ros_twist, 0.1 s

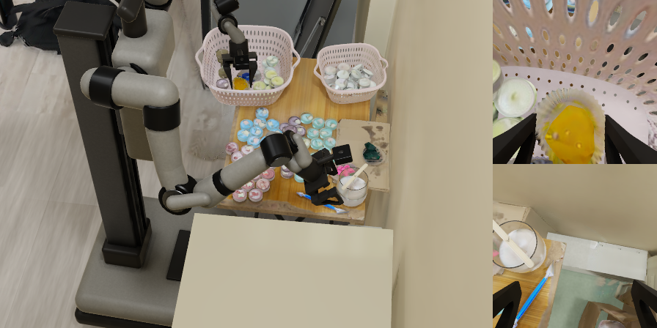R 562 -181 184, 65 17 -74, 26 -97 1, 89. L 241 256 44, 15 -48 -87, -96 -29 0, 52. Base. Camera 559 -1402 1782, -11 61 -78, 98 18 0

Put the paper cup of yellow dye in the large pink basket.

right_twist: {linear: {x: 0.000, y: 0.000, z: 0.000}, angular: {x: 0.00, y: 0.00, z: 0.00}}
right_gripper: {position: 0.090}
left_twist: {linear: {x: -0.009, y: 0.000, z: -0.034}, angular: {x: 0.01, y: 0.02, z: -0.01}}
left_gripper: {position: 0.051}
cmd_vel: {linear: {x: 0.000, y: 0.000}, angular: {z: 0.00}}
